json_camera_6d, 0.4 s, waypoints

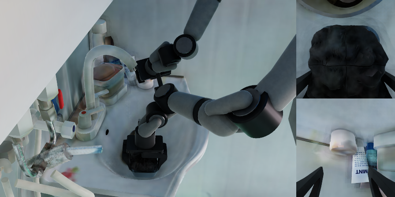R 1 -84 1248, -18 18 97, -93 28 -23, 63. L -12 199 1087, -3 83 55, 100 2 2, 80. Camera 830, 0 -84 -55
{"right": {"position": [0.001, -0.084, 1.248], "rotation": [0.308, 0.944, -0.115, -0.933, 0.277, -0.230], "gripper": 0.063}, "left": {"position": [-0.012, 0.199, 1.087], "rotation": [-0.007, -0.553, 0.833, 1.000, 0.019, 0.022], "gripper": 0.080}}

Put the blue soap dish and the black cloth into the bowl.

{"right": {"position": [0.001, -0.089, 1.255], "rotation": [0.313, 0.944, -0.104, -0.933, 0.285, -0.219], "gripper": 0.065}, "left": {"position": [-0.010, 0.211, 1.099], "rotation": [0.003, -0.551, 0.835, 1.000, 0.024, 0.012], "gripper": 0.067}}
